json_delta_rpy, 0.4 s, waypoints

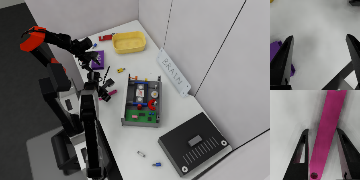R 225 78 15, 42 23 -88, 32 -94 -9, 32. L 222 228 128, 41 -43 -80, -70 -71 2, 69. Camera 107 -571 1157, 23 45 -86, 90 -45 0

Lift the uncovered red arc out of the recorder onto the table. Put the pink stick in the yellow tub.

{"right": {"position": {"x": 52.2, "y": -53.6, "z": 128.8}, "rotation": {"roll": 1.6, "pitch": -0.1, "yaw": -3.4}, "grip": 0.28}, "left": {"position": {"x": 1.2, "y": -70.0, "z": -24.2}, "rotation": {"roll": 1.9, "pitch": 0.2, "yaw": 20.5}, "grip": 0.41}}
